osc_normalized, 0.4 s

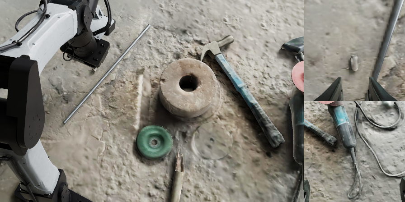R 275 -277 295, 46 1 -89, -3 -100 -2, 98. L 340 321 57, 10 3 -100, 3 -100 -2, 29. Camera 54 6 804, 32 16 -93, 44 -90 0

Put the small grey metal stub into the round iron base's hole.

[0.000, 0.000, 0.000, 0.000, 0.000, 0.000, -1.00, 0.021, 0.000, -0.147, -0.013, 0.113, -0.042, 0.40]
